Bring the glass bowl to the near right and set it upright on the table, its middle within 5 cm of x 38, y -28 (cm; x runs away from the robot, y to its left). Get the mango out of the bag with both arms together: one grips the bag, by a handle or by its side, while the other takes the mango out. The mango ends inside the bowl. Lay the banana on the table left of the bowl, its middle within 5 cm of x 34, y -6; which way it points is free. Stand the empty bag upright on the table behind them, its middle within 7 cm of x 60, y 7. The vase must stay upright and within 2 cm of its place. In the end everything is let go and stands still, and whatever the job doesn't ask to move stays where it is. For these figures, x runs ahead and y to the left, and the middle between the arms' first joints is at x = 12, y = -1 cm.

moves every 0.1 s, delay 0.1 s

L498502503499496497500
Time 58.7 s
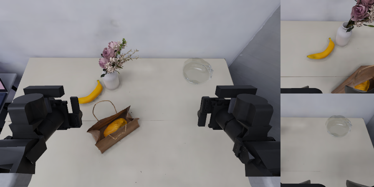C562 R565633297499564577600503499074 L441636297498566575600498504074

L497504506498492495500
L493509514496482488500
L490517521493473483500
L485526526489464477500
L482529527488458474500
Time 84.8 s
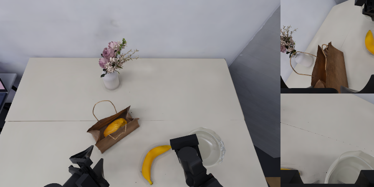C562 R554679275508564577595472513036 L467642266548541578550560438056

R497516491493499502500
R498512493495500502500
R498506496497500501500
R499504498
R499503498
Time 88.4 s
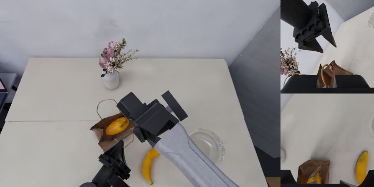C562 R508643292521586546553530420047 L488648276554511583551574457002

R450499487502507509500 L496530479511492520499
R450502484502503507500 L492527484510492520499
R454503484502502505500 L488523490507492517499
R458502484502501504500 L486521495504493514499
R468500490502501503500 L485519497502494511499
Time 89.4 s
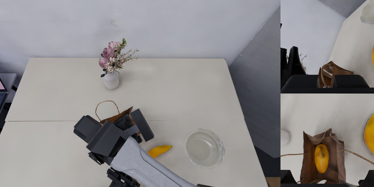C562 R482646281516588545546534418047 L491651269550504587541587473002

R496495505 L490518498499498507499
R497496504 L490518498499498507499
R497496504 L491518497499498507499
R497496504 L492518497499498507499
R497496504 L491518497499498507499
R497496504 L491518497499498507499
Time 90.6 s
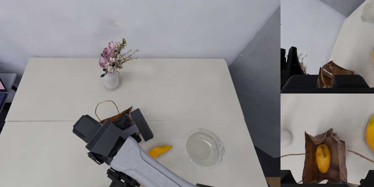C562 R481646281515588546545535418047 L491651269549504587541588474002

R499498502 L491518497498499507499
R499498502 L491517497498499506499
R499498502 L492517497499499506499
R499498502 L492517497499499506499
R499498502 L492518497499499506499
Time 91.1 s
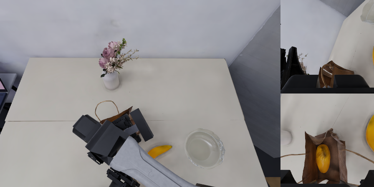C562 R481646281515588546545535418047 L491651269549504587540588474002

R499498502 L493518497498499506499
R499499502 L493518497498499506499
L493518497498499506499
L493518497498499506499
L493518497498499506499
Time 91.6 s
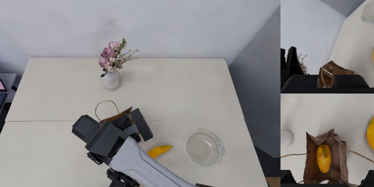C562 R481645282515587547545536418047 L491650269549504587541588474002

R497504502 L494515497499499505499
R495507503499499500500 L494513498499499504499
R489516505498498499500 L497508500499499502499
R484523508498497499500 L499504501499499500499
R481530511498497500511 L500503501
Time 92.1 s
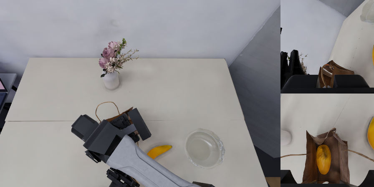C562 R480648283517587546546535418047 L491651269549503587540588474002

R482533512497496500511 L501502501
R487533513497497500517 L501502500
R492533512497497499510
R496533512497498499510 L501502500
R500536512496498498500
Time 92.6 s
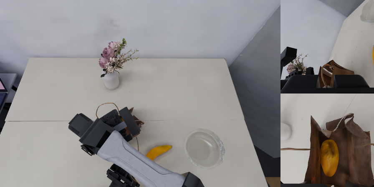C562 R472659288514587548548536420071 L491651269549503587540588474002

R503535510495499498500
R504539512495501497500
R507539511496503496500
R509540511496503495500
R509540511497504495500
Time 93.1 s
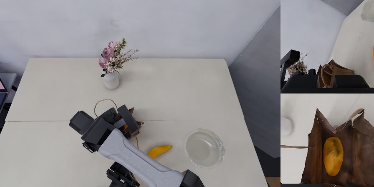C562 R469660289509588547551537422073 L490651269548504588540588475002

R510540511497504495500
R512541510496505494500
R513542509496505493500
R514542509496505493500
R514542509496505493500
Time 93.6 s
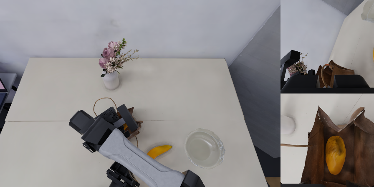C562 R468659290507587548551538423073 L490651269548504588540588474002

R514542509496505493500
R514542509496505493500
R514542508496505492500
R514542509496505492500
R514542509496505493500
R513542509496505493500
R514542509496505492500
R500500500500500500500 L500500500
hold
R500502501
R501502502
R502503502
R503502502
R504502501499501499500
R506502500499502498486
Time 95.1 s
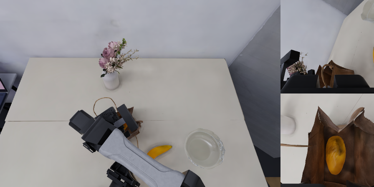C562 R468659290507587548551539423073 L490651269548504588540588474002

R508502499499503497486
R508501500499504497484
R509501501499504497491
R508505502499504498491
R508509503500503499500
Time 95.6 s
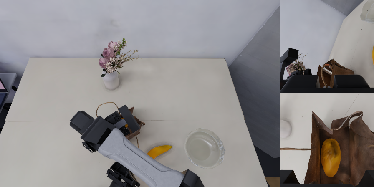C562 R471660289512588546550535421044 L491651269548504588540588474002

R508516504
R510524504
R511522504499501499505
R512517505499501499505
R510511506499501500513
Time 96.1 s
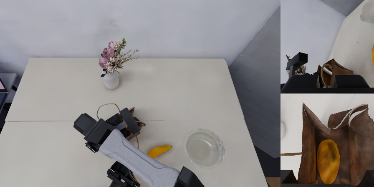C562 R472668291514588546548535420046 L491651269549504587540588473002

R510510504499500499511 L498500501
R507508505499500499516 L498499501
R507509504499499499510 L498499501
R507509505499499499512 L497499501
R507510503498499498506 L496499501
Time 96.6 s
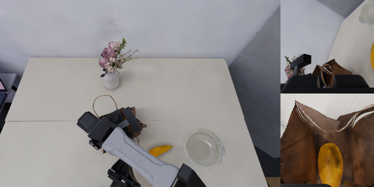C562 R472669293513587547547536420069 L492651269550505586540587472002

R508510502498499498500 L496499501
R507510501498499498500 L496499501
R508510501497499498500 L496499501
R508510501497499498500 L496499501
R508510501497499498500 L496499501
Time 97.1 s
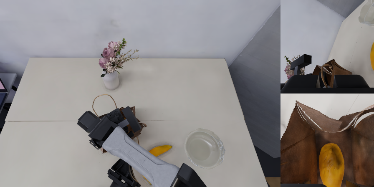C562 R472669293513587548548537420073 L492651269550505586540587472002

R507510500498500498500 L496499501
R507510500498500498500 L496499501
R507510500498500498500 L497499501
R506510500498500498500 L497499501
R506510500498500498500 L497499501
R507510500498500498500 L497499501
R507510500 L497499501
R507510500497500498500 L497499501
R507510500498500498500 L497499501
R506509500 L497499501
R507512500498500498500 L497499501
R508514500 L497499501
R511521501497500498500 L497499501
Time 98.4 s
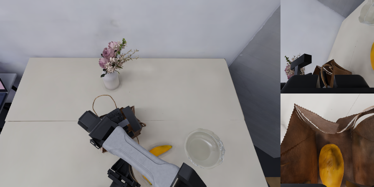C562 R472670294513587548548537420073 L491651269550505587540587472002

R513526502497500498500 L498500501
R515531505497500498500
R516533507497499497500
R517535507496499497500
R518537507495500496500
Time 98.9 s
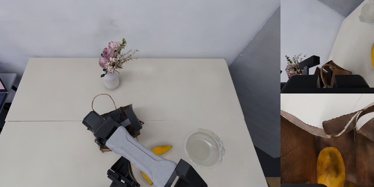C562 R473676297511586550547540421072 L491651269550504587540588473002

R518538505494500495500
R517540504494500495500
R517539502494500495500
R517537500493500495500
R517533497493500495460
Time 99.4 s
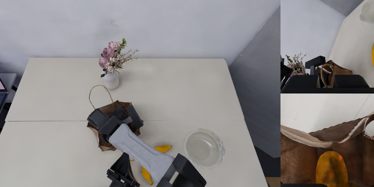C562 R474681301511585551547541422072 L491651269549504587540588473002

R517531496493500496460
R514526496494500497460 L502499499
R514525496494500496460 L504499498
R515522494494501496460 L504499498
R515519493494501496460 L504499498
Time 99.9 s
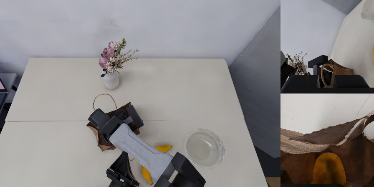C562 R474682302511586551548540422053 L490651270547504588539588474002

R517509489494501496490 L504499498
R518499486494501497490 L504499498
R518485481495501497490 L504499498
R518472477495500498490 L504499498
R517456475497499499490
R513442475 L498501501
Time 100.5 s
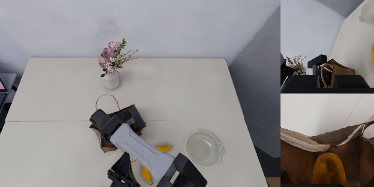C562 R479681298517587546547534419053 L492651269550504586539588474002

R509429475501498504490 L496503502
R506420475502497506490 L494505503499496501499
R507415477503496508490 L492506503498496501499
R508413479502496509490 L491507504498495501499
R513420489501495510490 L491506504498495501499
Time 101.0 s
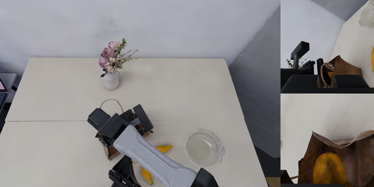C562 R486661290521587544548530418053 L493649268552502585540588473002

R517429503501496512490 L493506503498496501499
R529449513500497508490 L494506502498497500499
R541461522500498505490 L496506502
R541473521501498502490 L496506502
R537479517502497500490 L496506501
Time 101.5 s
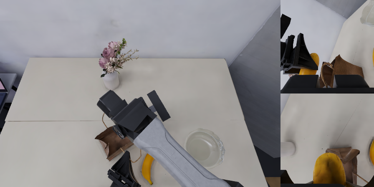C562 R498641296516588545546534418053 L492650269550503586540588474002

R523482507502496501490 L496506501
R514485502502496502490 L496506501
R507487499502497503490 L496506501
R505488497502498503490 L496506501
R505489496501499503490 L497505501
